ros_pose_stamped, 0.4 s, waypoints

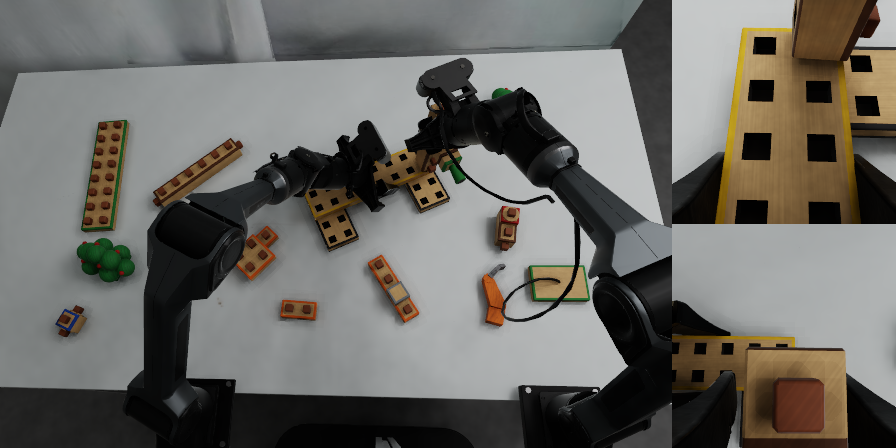R 440 -113 182, 49 23 -84, 40 -92 -2, 54. L 437 -23 25, 29 -64 -71, -91 -41 0, 63. Camera -2 -2 869, 37 8 -93, 2 -100 -8
right_pose: {position: {x: 0.4400, y: -0.1129, z: 0.1820}, orientation: {x: -0.939, y: -0.193, z: -0.275, w: 0.067}}
right_gripper: {position: 0.0539}
left_pose: {position: {x: 0.4373, y: -0.0231, z: 0.0249}, orientation: {x: 0.775, y: -0.504, z: 0.319, w: 0.207}}
left_gripper: {position: 0.0633}

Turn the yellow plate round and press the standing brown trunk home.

right_pose: {position: {x: 0.4452, y: -0.1115, z: 0.1805}, orientation: {x: -0.937, y: -0.190, z: -0.285, w: 0.067}}
right_gripper: {position: 0.0535}
left_pose: {position: {x: 0.4374, y: -0.0232, z: 0.0249}, orientation: {x: 0.775, y: -0.505, z: 0.320, w: 0.207}}
left_gripper: {position: 0.0219}
